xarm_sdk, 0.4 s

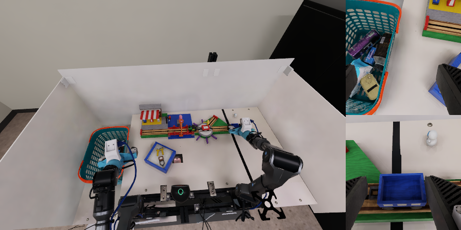R 424 -397 71, 82 -1 -57, -2 -100 -1, 65. L 213 326 225, 70 12 -71, 17 -99 1, 90. Camera -68 77 866, 62 -3 -79, -7 -100 -1
right.set_servo_cartesian([424.0, -397.4, 71.3, -179.4, -55.3, -1.5])
right.set_gripper_position(591)
left.set_servo_cartesian([213.1, 326.1, 225.1, 179.6, -45.1, 10.0])
left.set_gripper_position(818)

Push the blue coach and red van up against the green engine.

right.set_servo_cartesian([421.2, -334.9, 70.1, -179.8, -54.8, -1.2])
right.set_gripper_position(548)
left.set_servo_cartesian([213.0, 326.1, 225.2, 179.5, -45.1, 10.0])
left.set_gripper_position(824)
